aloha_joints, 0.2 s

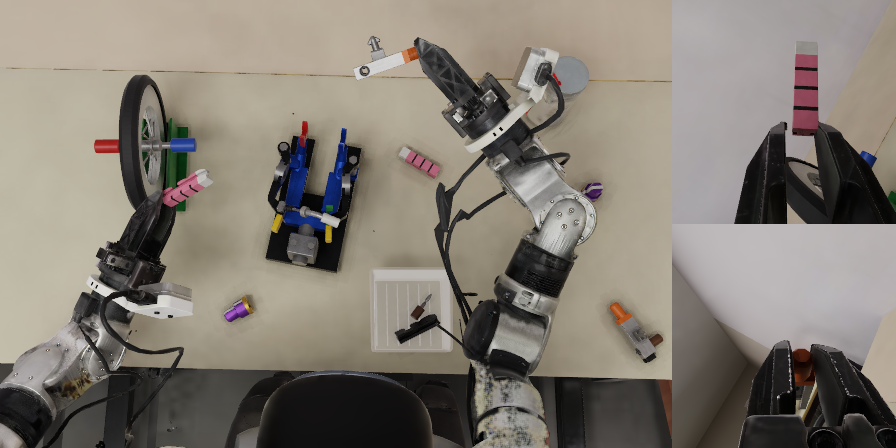R joints -58 -11 -32 21 80 61 7, 415 -59 279, 63 71 31, 49 -5 -87, 12. L joints 22 85 -8 -18 1 -24 43, 278 198 184, 91 -38 19, -2 -47 -88, 12. Camera 72 8 938, 25 1 -97, 5 -100 0
[0.375, 1.482, -0.144, -0.320, 0.024, -0.418, 0.747, 0.15, -1.009, -0.200, -0.553, 0.364, 1.391, 1.072, 0.117, 0.14]

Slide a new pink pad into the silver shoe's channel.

[0.176, 1.416, -0.218, -0.407, 0.129, -0.225, 0.687, 0.00, -1.009, -0.200, -0.553, 0.364, 1.391, 1.072, 0.117, 0.00]
